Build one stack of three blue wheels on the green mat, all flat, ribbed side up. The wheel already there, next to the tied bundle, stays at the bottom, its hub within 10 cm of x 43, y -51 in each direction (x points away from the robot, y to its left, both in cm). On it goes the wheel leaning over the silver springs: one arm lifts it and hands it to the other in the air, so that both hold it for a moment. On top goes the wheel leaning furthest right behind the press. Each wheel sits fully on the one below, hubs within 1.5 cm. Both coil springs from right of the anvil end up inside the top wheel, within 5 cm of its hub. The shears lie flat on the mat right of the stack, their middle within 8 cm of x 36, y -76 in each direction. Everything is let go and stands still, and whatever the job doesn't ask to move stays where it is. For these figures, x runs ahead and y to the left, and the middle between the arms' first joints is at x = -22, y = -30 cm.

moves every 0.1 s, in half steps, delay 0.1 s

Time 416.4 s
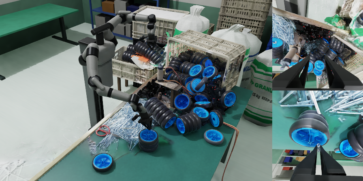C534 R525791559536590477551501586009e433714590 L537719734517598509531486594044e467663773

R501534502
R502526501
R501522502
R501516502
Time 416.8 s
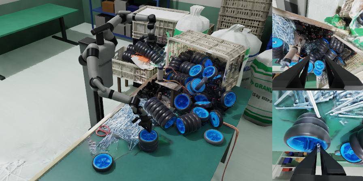C534 R526797559536591478551501586009e435717591 L537719734517598509531486594044e467663773

R500516500
R500512500
R498510501
R499508502500500500514
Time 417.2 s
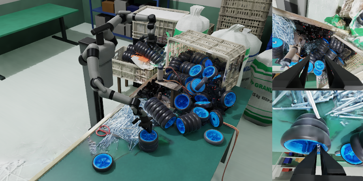C534 R526799559536591478551501586009e436718592 L537719734517598509531486594044e467663773

R498506501501500502507
R498506499501500502505
R498504499
hold
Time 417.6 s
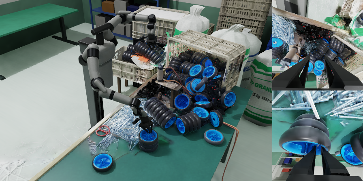C534 R526799559536591478552501586015e436718592 L537719734517598509531486594044e467663773

hold
hold
R498488501
R498474501
R497450503
